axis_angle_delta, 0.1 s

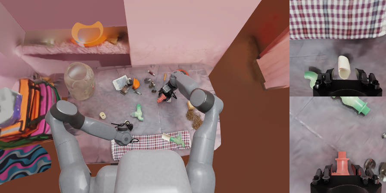R 571 -159 38, -6 22 -97, 74 67 11, 51. L 371 102 50, 42 0 -91, 0 100 0, 57. Camera 76 -20 1355, 36 -1 -93, -1 -100 1

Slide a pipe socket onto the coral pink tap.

right position: 0.0 0.2 -0.7; rotation: 0.88 -0.23 0.41 0.1; gripper: 5.2
left position: 0.3 -0.2 -0.6; rotation: -0.71 -0.07 -0.70 0.4; gripper: 5.8
